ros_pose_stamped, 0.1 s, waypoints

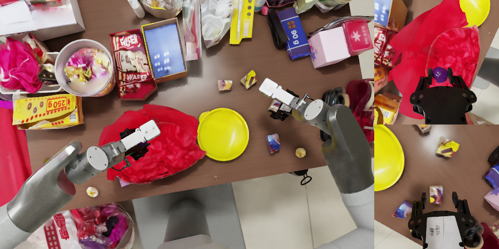R 403 -379 102, 27 14 -95, 72 -69 10, 58. L 377 55 181, 15 -41 -90, -94 -34 0, 34. Camera 358 -74 1175, 4 -1 -100, -20 -98 0
right_pose: {position: {x: 0.4032, y: -0.3794, z: 0.1022}, orientation: {x: -0.906, y: -0.396, z: -0.153, w: 0.011}}
right_gripper: {position: 0.0579}
left_pose: {position: {x: 0.3769, y: 0.0552, z: 0.1809}, orientation: {x: 0.798, y: -0.559, z: 0.183, w: 0.130}}
left_gripper: {position: 0.0344}

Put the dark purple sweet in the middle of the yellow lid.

right_pose: {position: {x: 0.3959, y: -0.3874, z: 0.0750}, orientation: {x: -0.895, y: -0.440, z: -0.071, w: 0.027}}
right_gripper: {position: 0.0530}
left_pose: {position: {x: 0.3766, y: 0.0045, z: 0.1800}, orientation: {x: 0.787, y: -0.574, z: 0.184, w: 0.132}}
left_gripper: {position: 0.0006}
